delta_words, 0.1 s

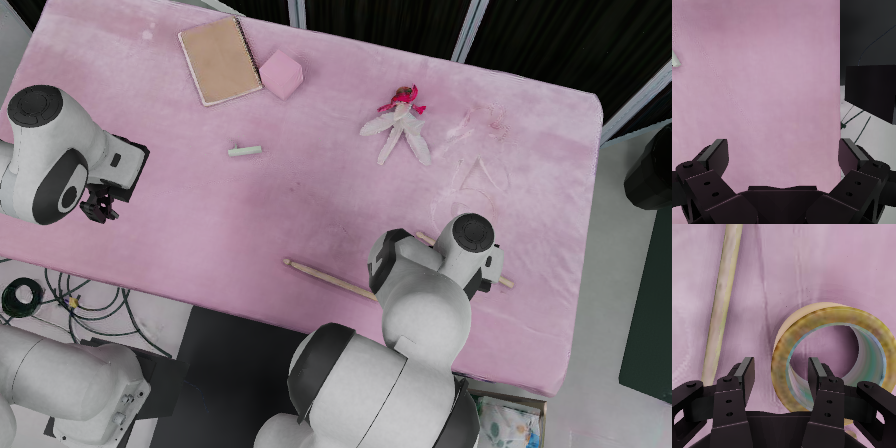R 219 1291 252, 0 100 -1, -27 -1 -96, 42. L -385 1054 355, 1 100 -2, -30 -1 -95, 85. Camera 1355, 0 96 27, 100 0 0

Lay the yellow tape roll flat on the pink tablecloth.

R left 1 down 14 away 2 tipaway 0 open 1
